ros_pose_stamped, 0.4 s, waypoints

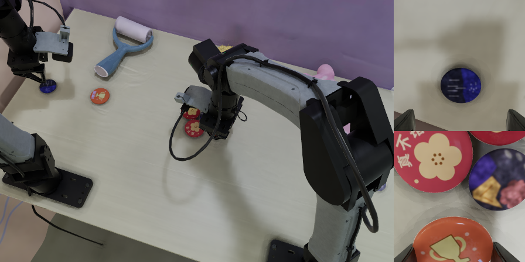R 243 -28 38, 1 1 -100, 99 -14 1, 49. L 241 428 83, 5 -1 -100, -91 -42 -4, 61. Camera -101 -67 711, 42 11 -90, 30 -95 2
right_pose: {position: {x: 0.2427, y: -0.0280, z: 0.0383}, orientation: {x: -0.755, y: -0.656, z: -0.008, w: 0.002}}
right_gripper: {position: 0.0495}
left_pose: {position: {x: 0.2410, y: 0.4278, z: 0.0830}, orientation: {x: -0.842, y: 0.539, z: -0.021, w: 0.010}}
left_gripper: {position: 0.0609}

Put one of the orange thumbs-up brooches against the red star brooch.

right_pose: {position: {x: 0.2389, y: -0.0274, z: 0.0288}, orientation: {x: -0.759, y: -0.651, z: -0.002, w: -0.001}}
right_gripper: {position: 0.0448}
left_pose: {position: {x: 0.2272, y: 0.4506, z: 0.0457}, orientation: {x: -0.869, y: 0.496, z: -0.001, w: 0.009}}
left_gripper: {position: 0.0616}
